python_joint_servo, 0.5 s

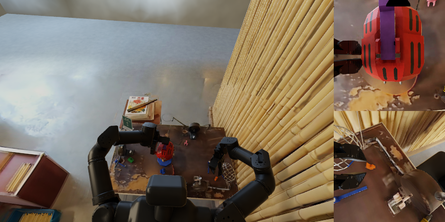R joints -108 -58 141 -88 -3 -30 73, 352 -381 64, -30 -15 -94, 52 80 -30, 29. L joints 70 155 59 -97 41 49 -55, 462 104 132, -1 5 -100, -98 20 2, 9. Camera -99 -3 1261, 66 1 -75, 5 -100 2
right.servo_j([-1.888, -1.012, 2.468, -1.530, -0.051, -0.521, 1.266])
right.gripper.move(0.029)
left.servo_j([1.223, 2.710, 1.024, -1.691, 0.721, 0.864, -0.960])
left.gripper.move(0.009)

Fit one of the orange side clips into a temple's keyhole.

right.gripper.move(0.030)
left.servo_j([1.235, 2.577, 1.094, -1.932, 0.773, 1.009, -0.659])
left.gripper.move(0.000)
